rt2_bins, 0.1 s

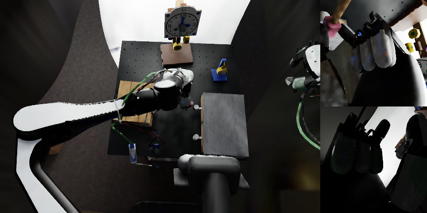R 462 -284 231, 39 52 -76, -92 18 -34, 29, tips 40 99 69, 43 47 77, 23 76 1, 39 72 -12, 53 71 -25. L 409 5 78, -28 -67 -69, 94 -5 -33, 16, tips 34 -94 74, 36 -55 81, 15 -76 10, 30 -76 -4, 44 -76 -15. Camera 114 81 784, 36 2 -93, 6 -100 0

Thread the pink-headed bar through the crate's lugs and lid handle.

0 128 128 128 128 128 128 162 128 128 128 128 128 128 128 128 128 128 128 128 128 128 128 128 130 128 128 128 128 255 128 128 128 128 128 128 128 128 128 128 128 128 128 128 128
